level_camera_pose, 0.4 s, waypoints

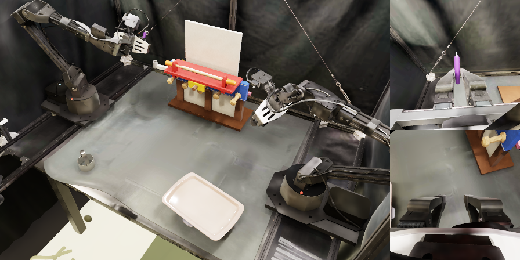R 197 641 746, -39 82 42, 71 -2 70, 29. L -227 614 1239, 32 29 90, 92 15 -37, 11. Camera 855, 0 68 74, 100 0 0
R549660436461582542571498570029 L443654560532529590592515463011

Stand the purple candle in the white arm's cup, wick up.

L450643541563488577577497436000
